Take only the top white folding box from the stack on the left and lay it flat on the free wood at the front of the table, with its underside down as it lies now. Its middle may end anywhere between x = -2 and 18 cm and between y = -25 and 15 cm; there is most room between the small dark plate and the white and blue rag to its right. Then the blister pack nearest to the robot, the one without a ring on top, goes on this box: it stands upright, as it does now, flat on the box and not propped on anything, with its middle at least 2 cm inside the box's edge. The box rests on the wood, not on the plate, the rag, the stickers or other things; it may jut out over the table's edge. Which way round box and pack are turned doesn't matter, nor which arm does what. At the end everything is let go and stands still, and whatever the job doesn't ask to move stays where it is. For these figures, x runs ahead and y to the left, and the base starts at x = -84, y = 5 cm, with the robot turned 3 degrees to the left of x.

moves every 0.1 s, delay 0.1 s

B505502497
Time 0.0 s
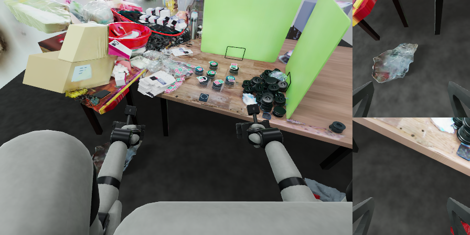C546 R584653384512565575598482500090e573602266 L445655384487567573598521499089e455601267

R499503498 L497502498 B509504489
R499503498 L497502498 B513506484
R499502499 L498502498 B516507482
R500502499 B517508481
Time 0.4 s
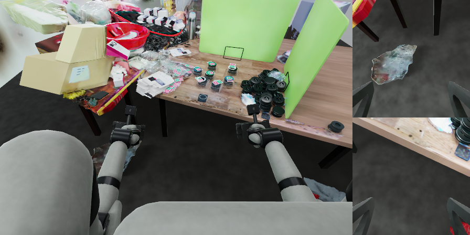C546 R587654386512565575598482500090e575602267 L448656386487567573598521499089e457602269

R499502499 B517508481
R499502499 B517508481
B517508481
B517507481
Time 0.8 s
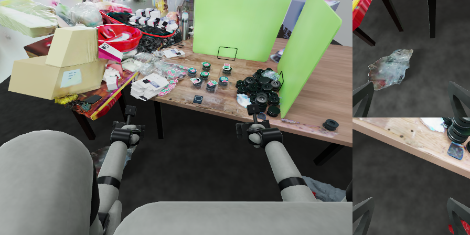C545 R582653383512565575598482499090e569602265 L442655384487567573598521498089e451601268

B517507482
B517507482
B517508481
B517508481
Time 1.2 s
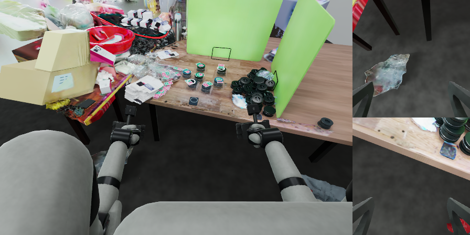C545 R587656387512565575598482499090e575605269 L448658388487567573598521498089e457605272

B517508481
B517508481
B517508481
B517508481
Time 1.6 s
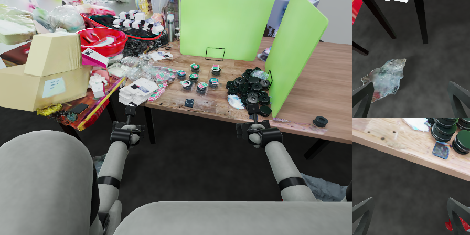C546 R587654387512565575598482500090e575603269 L448656387487567573598521499089e457602271

B517508481
B516508481
B516508482
B516508482
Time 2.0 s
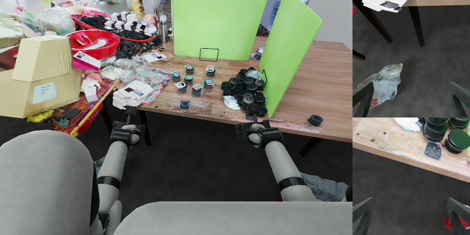C545 R585656387512565575598482499090e573605269 L446658388487567573598521498089e455604271

B517508482
B517508481
B517508481
B517508481
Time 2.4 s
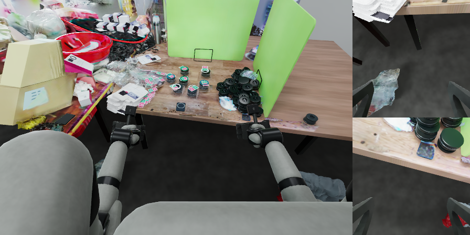C546 R585653385513565575598482499090e572602267 L446655387487567573598521497089e454601270

B517507481
B517507481
B517507481
B517508481
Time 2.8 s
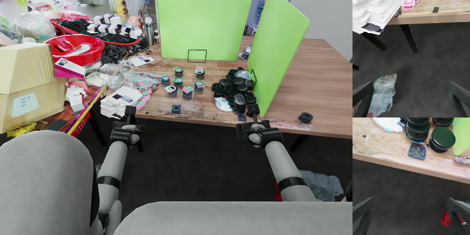C546 R585655383512565575598482499090e573604264 L446657384487567573598521498089e455604267

B516508481
B516508482
B516508482
B517508481
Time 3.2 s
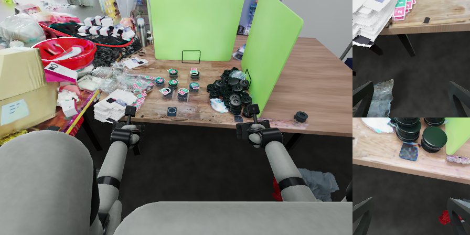C546 R587657384512565575598482500090e575606266 L448659385487567573598521498089e457605268

B517508481
B517508481
B517508481
B516508481
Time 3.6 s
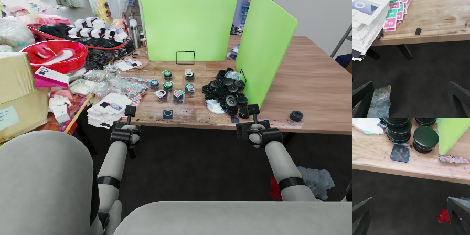C546 R587658388512565575598482500090e576607270 L448660388487567573598521499089e458606272

B516508481
B516508481
B517508481
B517508481
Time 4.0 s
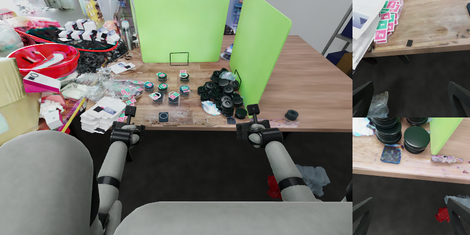C545 R585653389514565575598482497090e571601272 L446655393489567574598521496089e453601276

B517508481
B517508481
B516508482
B516508482
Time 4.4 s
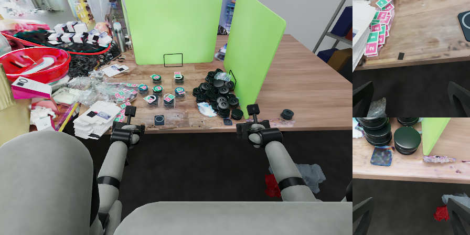C546 R583656382511565575598482500090e572604264 L444657382486567573598521499089e454604265

B516508481
B516508481
B517508481
B517508481
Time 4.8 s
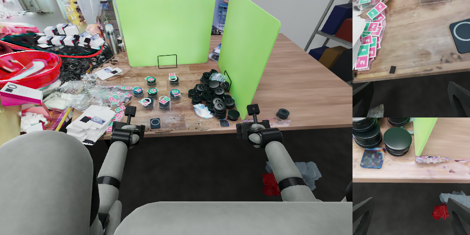C546 R586656386511565575598482501090e575605268 L446658385486567573598521500089e457604269

B517508481
B517507481
B517507481
B517507482
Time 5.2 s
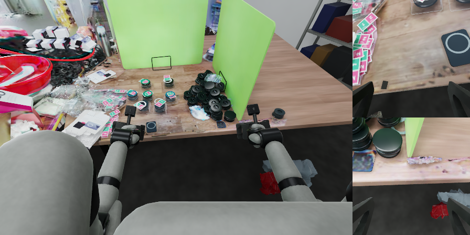C546 R583657383513565575598482498090e570605265 L444659386488567573598521497089e452605269

B517506482
B517506481
B517506481
B517506481
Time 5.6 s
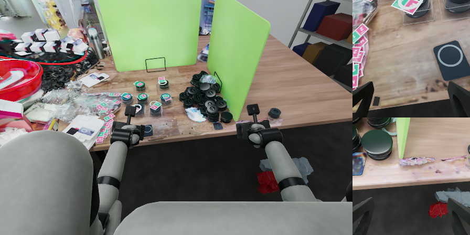C545 R584654389512565575598482500090e571602270 L444656389487567573598521498089e453602273

B517507481
B517507481
B517507481
B518506481
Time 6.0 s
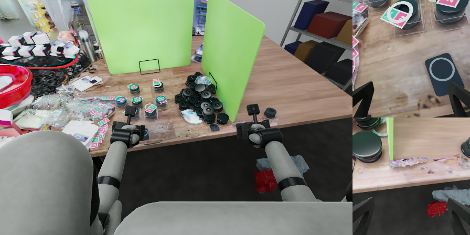C545 R584653388512565575598482500090e573602269 L445655387486567573598521499089e455602271

B513504487
B509503493
hold
hold
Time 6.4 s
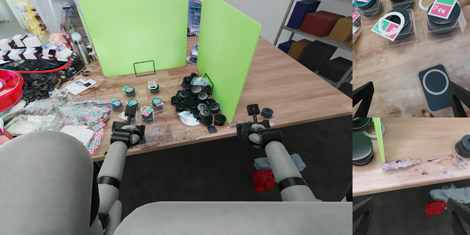C546 R589656379512565575598482500090e577604261 L450658380487567573598521498089e459604263

hold
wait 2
R501513496 L488494499500501499500
R501527493 L475489498501501498500
R502535490 L463486496501501499500
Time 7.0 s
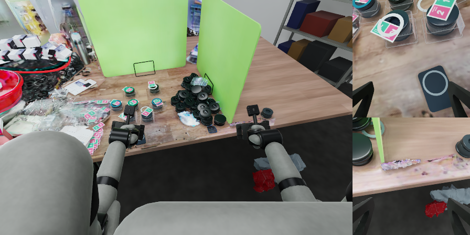C546 R590660379512564576598482500090e577604261 L446655380489566574598519498089e457603262

R501536489 L466488495501501499500
R501534490 L469491494500502498500
R501533491 L468491494500502498500
R503531492 L466491495501502499500
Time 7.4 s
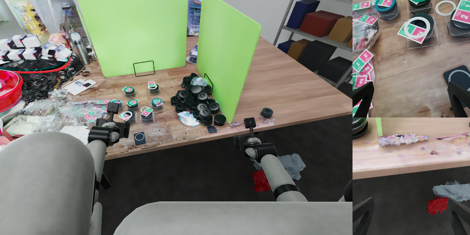C546 R589676374512565575598482500090e575604262 L432651378493566575599516496089e450601260

R503531492 L467493495501502498500
R503527496 L468496494
R502527496 L465499493500501498500
R501528496 L466499495501502498500
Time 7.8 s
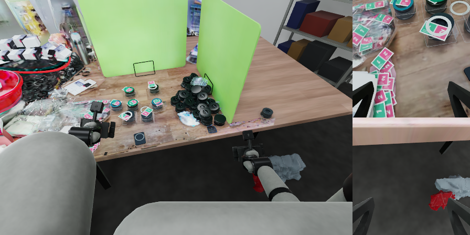C546 R591690369512566574598482500090e572604267 L419649376497565576599512493089e443599258

R499528497 L464500494501501498500
R500531498 L465502495502501499500
R503537494 L467505495501502498500
R503539492 L467506495501502498500
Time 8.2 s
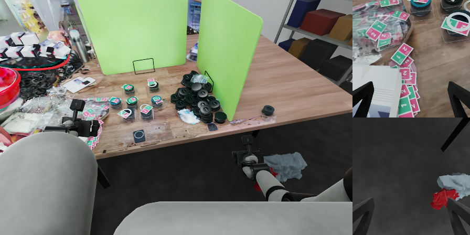C545 R585694375511565575598482502090e567601280 L400641379500564577599509493089e433594263

R502538493 L464505495501502499500
R501537495 L465505495501502498500
R501537495 L465505496
R499537496 L464504496502501499500
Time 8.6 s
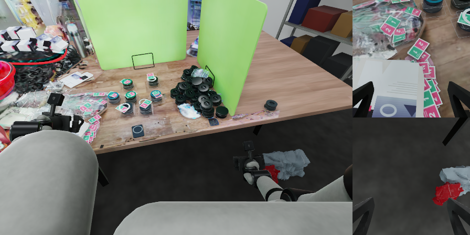C546 R588699367512566575598482500090e567602276 L389634374504564577599506490089e428590260

R498536496 L465503496502502498500
R497536494 L465505496501502498500
R497526497 L480504499
R500530494 L480503500502501500500
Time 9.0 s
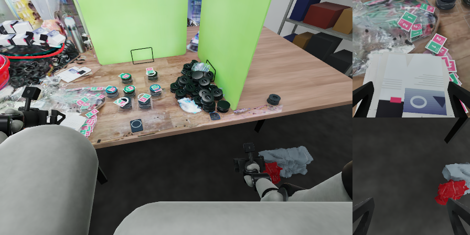C546 R588701369511565575598482501090e565602282 L375624375507563578599503489089e423583266

R502532492 L486513506
R501526495 L489514505
R500530493 L498520509
R500531493 L501517506
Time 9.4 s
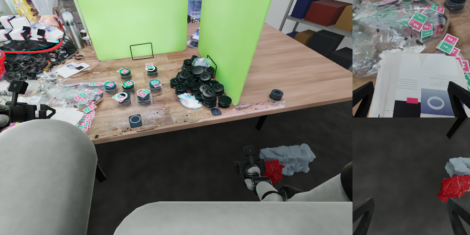C546 R587701366512565575598482500090e562601280 L369618377508561579599503488089e419578268

R501525495 L500510503
R501529493 L502506501
R503530494 L499503500
R503531493 L499502501
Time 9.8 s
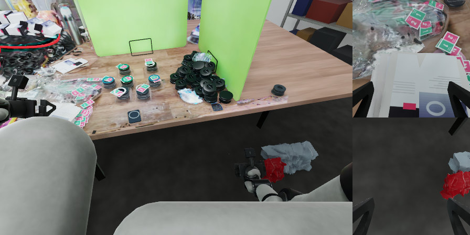C545 R589699366512565575598482500090e564599281 L371610380509561579599503487089e421573271

R502529492 L499507500
R501519494 L500503499
R502514497 L500497500
R503512498 L500494500
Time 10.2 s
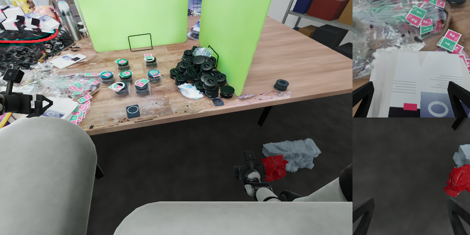C545 R584701362512565575598482500090e559600279 L367605380509561579599503486089e415572270

R504513498 L500496500
R503512497
R503510498
R503509498
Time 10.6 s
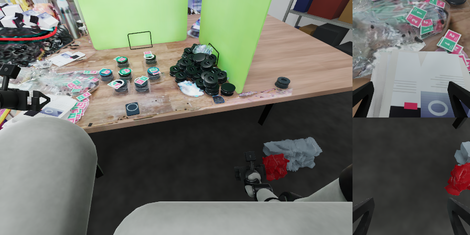C546 R585701363511565575598482501090e560599279 L368601380509561578599503487089e415571270

R503508499
R502508498
R502505499
R502503500
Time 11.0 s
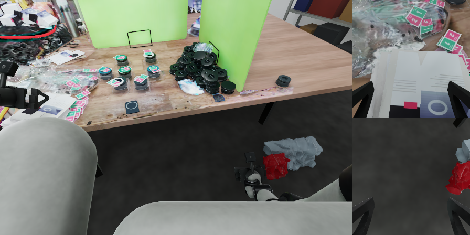C546 R593706360511565575598482501090e569604277 L376604377508562578599503487089e423574267

R502501501
R502500501
hold
hold
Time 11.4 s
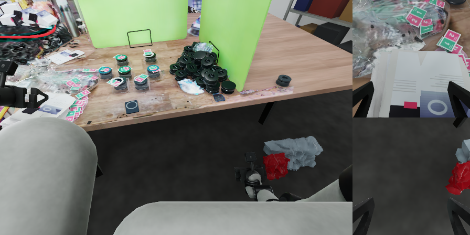C546 R594705361511565575598482501090e569604277 L376603377508562578599503487089e423574267

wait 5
L501508504499501500500
L501513506499501501500
L501516507499502502500
L501514503
